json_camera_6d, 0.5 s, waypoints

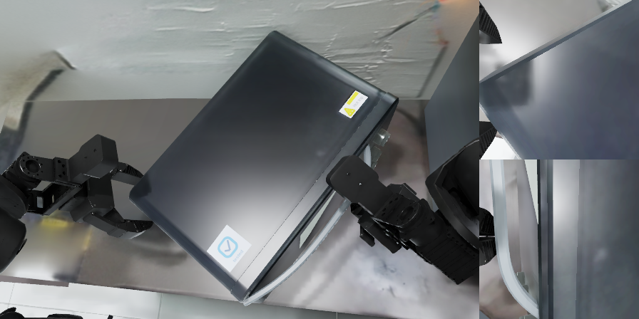R 210 76 672, -6 -5 100, 63 -77 0, 0. L -170 82 729, 62 22 76, 27 84 -47, 85. Camera 883, -18 -34 -92
{"right": {"position": [0.210, 0.076, 0.672], "rotation": [-0.772, -0.630, -0.081, 0.632, -0.775, 0.000], "gripper": 0.000}, "left": {"position": [-0.170, 0.082, 0.729], "rotation": [0.738, -0.493, -0.460, 0.271, 0.842, -0.466], "gripper": 0.085}}

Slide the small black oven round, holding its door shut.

{"right": {"position": [0.210, 0.074, 0.670], "rotation": [-0.771, -0.632, -0.078, 0.634, -0.774, 0.002], "gripper": 0.000}, "left": {"position": [-0.169, 0.084, 0.729], "rotation": [0.737, -0.494, -0.461, 0.270, 0.841, -0.469], "gripper": 0.082}}
